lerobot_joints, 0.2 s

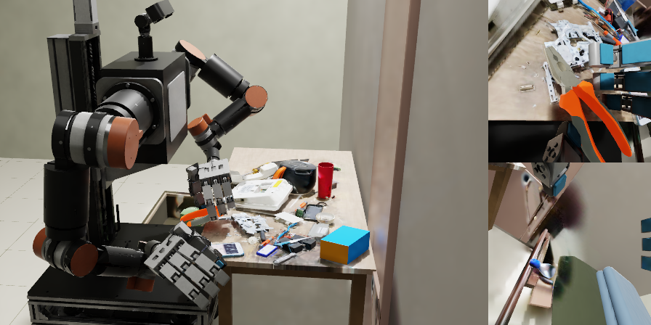R joints 85 -85 30 68 -97 -128 -31, 278 -479 112, 75 1 -66, -2 100 -1, 141, tips -101 -35 149, -163 -200 128, -135 -219 124, -106 -237 123. L joints -143 -93 -122 -103 -113 -67 71, 183 21 48, 17 1 -98, 65 -76 11, 29, tips -102 61 138, -106 126 140, -66 119 126, -31 116 104. Camera 477 -1714 864, -10 93 -34, 99 10 0
{"right_j1.pos": 85.0, "right_j2.pos": -85.0, "right_j3.pos": 29.8, "right_j4.pos": 68.0, "right_j5.pos": -97.0, "right_j6.pos": -127.7, "right_j7.pos": -31.3, "right_grip.pos": 99, "right_thumb_x.pos": -100.9, "right_thumb_y.pos": -34.8, "right_thumb_z.pos": 149.3, "right_index_x.pos": -163.3, "right_index_y.pos": -199.8, "right_index_z.pos": 127.5, "right_middle_x.pos": -135.2, "right_middle_y.pos": -219.5, "right_middle_z.pos": 124.2, "right_ring_x.pos": -105.5, "right_ring_y.pos": -237.3, "right_ring_z.pos": 122.6, "left_j1.pos": -143.3, "left_j2.pos": -93.4, "left_j3.pos": -121.8, "left_j4.pos": -103.3, "left_j5.pos": -113.4, "left_j6.pos": -67.0, "left_j7.pos": 70.8, "left_grip.pos": 20, "left_thumb_x.pos": -101.7, "left_thumb_y.pos": 60.9, "left_thumb_z.pos": 138.4, "left_index_x.pos": -105.9, "left_index_y.pos": 126.1, "left_index_z.pos": 139.7, "left_middle_x.pos": -65.6, "left_middle_y.pos": 118.7, "left_middle_z.pos": 126.2, "left_ring_x.pos": -30.7, "left_ring_y.pos": 116.5, "left_ring_z.pos": 104.1}

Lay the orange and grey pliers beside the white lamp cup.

{"right_j1.pos": 85.0, "right_j2.pos": -85.0, "right_j3.pos": 29.8, "right_j4.pos": 68.0, "right_j5.pos": -97.0, "right_j6.pos": -127.7, "right_j7.pos": -31.3, "right_grip.pos": 99, "right_thumb_x.pos": -101.3, "right_thumb_y.pos": -34.7, "right_thumb_z.pos": 149.3, "right_index_x.pos": -163.0, "right_index_y.pos": -199.3, "right_index_z.pos": 127.8, "right_middle_x.pos": -135.3, "right_middle_y.pos": -219.7, "right_middle_z.pos": 124.1, "right_ring_x.pos": -105.3, "right_ring_y.pos": -236.9, "right_ring_z.pos": 122.8, "left_j1.pos": -144.5, "left_j2.pos": -93.1, "left_j3.pos": -122.8, "left_j4.pos": -102.6, "left_j5.pos": -113.3, "left_j6.pos": -65.9, "left_j7.pos": 69.4, "left_grip.pos": 18, "left_thumb_x.pos": -102.3, "left_thumb_y.pos": 60.4, "left_thumb_z.pos": 138.6, "left_index_x.pos": -106.3, "left_index_y.pos": 126.7, "left_index_z.pos": 139.8, "left_middle_x.pos": -65.8, "left_middle_y.pos": 119.1, "left_middle_z.pos": 126.4, "left_ring_x.pos": -30.9, "left_ring_y.pos": 116.9, "left_ring_z.pos": 104.6}
